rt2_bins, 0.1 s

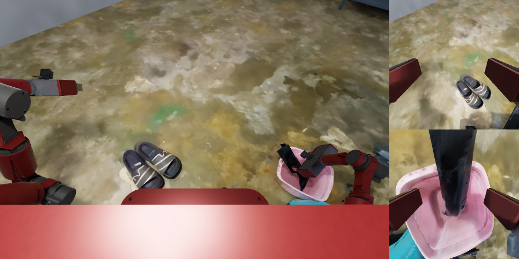R 467 -517 214, 37 7 -93, 65 -73 20, 91. L 564 441 608, 74 4 -68, 3 -100 -3, 92. Base. Camera 95 1 1048, 56 0 -83, 0 -100 0

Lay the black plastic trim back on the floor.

0 126 128 127 128 128 128 1 128 128 128 128 128 128 1 128 128 128
